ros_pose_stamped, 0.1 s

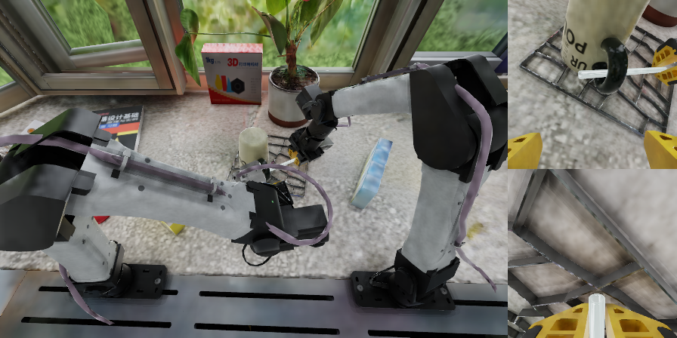R 359 -113 23, 11 26 -96, -81 -53 -24, 9. L 186 -5 100, 82 6 -56, 27 -92 30, 69. Camera -91 -2 560, 60 3 -80, 3 -100 -1
right_pose: {position: {x: 0.3587, y: -0.1125, z: 0.0230}, orientation: {x: -0.875, y: 0.462, z: 0.013, w: 0.143}}
right_gripper: {position: 0.0087}
left_pose: {position: {x: 0.1859, y: -0.0048, z: 0.0996}, orientation: {x: 0.863, y: 0.192, z: 0.462, w: 0.071}}
left_gripper: {position: 0.0686}

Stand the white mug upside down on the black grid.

right_pose: {position: {x: 0.3559, y: -0.1160, z: 0.0230}, orientation: {x: -0.875, y: 0.463, z: 0.013, w: 0.141}}
right_gripper: {position: 0.0017}
left_pose: {position: {x: 0.1861, y: -0.0046, z: 0.0996}, orientation: {x: 0.863, y: 0.191, z: 0.462, w: 0.070}}
left_gripper: {position: 0.0698}
